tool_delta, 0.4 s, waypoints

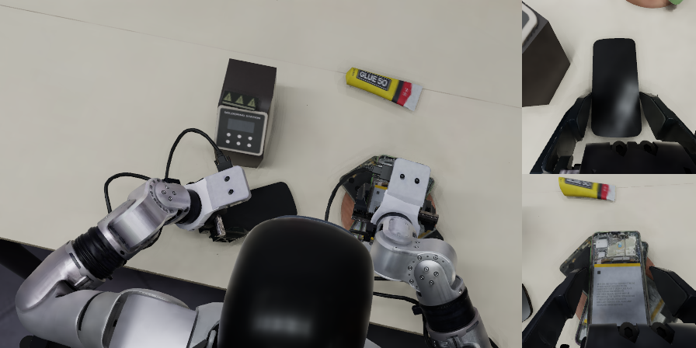R 200 906 326, 20 70 68, 96 1 -29, 81. L -37 942 313, 62 77 17, 28 -2 -96, 63. Camera 955, 0 93 37, 100 0 0

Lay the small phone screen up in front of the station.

R494499507500500498501 L498500503501500499513
